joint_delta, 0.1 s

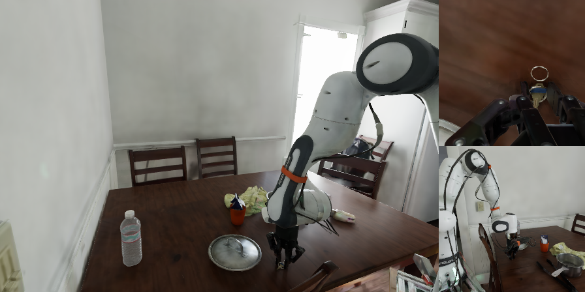R joints -4 20 -4 -151 26 172 -116, 395 -95 13, 1 1 -100, -99 12 -1, 24. Camera 189 564 582, 59 -77 -23, -79 -61 3

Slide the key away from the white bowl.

R510482484494488488507477
